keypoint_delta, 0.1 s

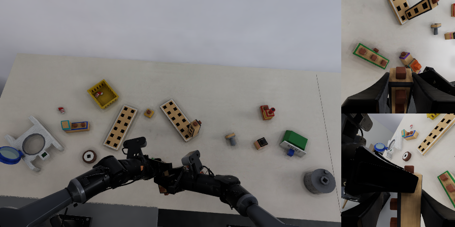R -23 806 118, -90 37 21, 43 77 47, 55. L -33 801 147, 49 84 23, 87 -50 -1, 31. Camera 966, 0 92 39, 100 0 0

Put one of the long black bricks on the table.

R501502499499503498505508503 L499498502475515503528485501
